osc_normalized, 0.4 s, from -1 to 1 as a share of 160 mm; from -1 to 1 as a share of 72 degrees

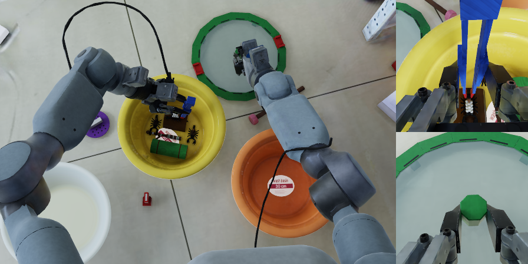R 688 -108 31, 66 19 -73, 28 -96 0, 26. L 489 60 149, -16 -70 -70, -97 24 -2, 25. Camera 112 53 1433, 23 -1 -97, -6 -100 0

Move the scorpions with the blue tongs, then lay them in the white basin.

[0.000, 0.003, 0.000, 0.000, 0.000, 0.000, 0.02, -0.002, -0.004, 0.053, 0.000, 0.000, 0.000, 0.76]
